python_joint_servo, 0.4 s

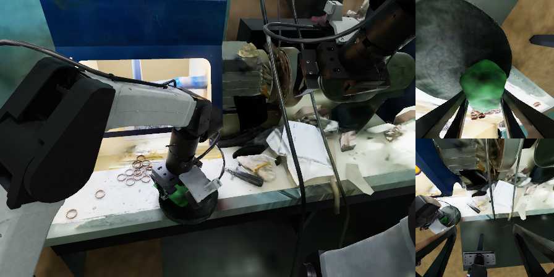R joints -13 78 99 -84 -6 -10, 277 -294 323, 47 0 -88, -1 -100 0, 98. L joints -46 125 95 -67 -6 94, 283 -14 42, 0 15 -99, -64 76 12, 53. Camera -84 3 549, 72 -18 -67, -16 -98 9
right.servo_j([-0.219, 1.354, 1.734, -1.472, -0.100, -0.181])
right.gripper.move(0.098)
left.servo_j([-0.802, 2.177, 1.660, -1.163, -0.113, 1.635])
left.gripper.move(0.053)

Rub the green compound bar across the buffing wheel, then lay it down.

left.servo_j([-0.944, 2.164, 1.665, -0.942, -0.127, 1.632])
left.gripper.move(0.048)
